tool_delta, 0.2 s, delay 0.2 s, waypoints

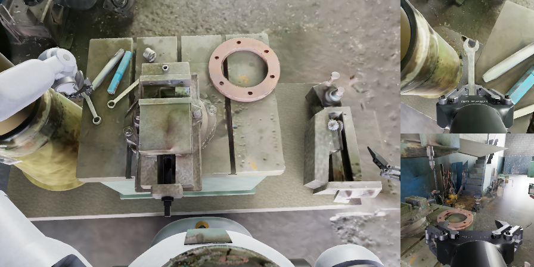R 459 686 230, -43 25 87, 90 0 44, 102. L -415 952 479, -13 97 23, 88 1 47, 15. Camera 966, 0 94 33, 100 0 0

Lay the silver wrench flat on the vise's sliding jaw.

L492514457499500499485
